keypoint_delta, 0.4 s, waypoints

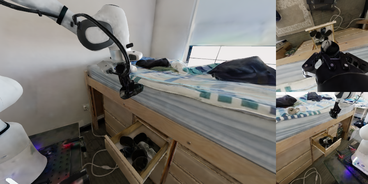R -42 202 451, 15 98 13, -51 -4 86, 47. Camera 120, 2 39 92, 100 -6 0

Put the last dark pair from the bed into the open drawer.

R481672534464502524498505454
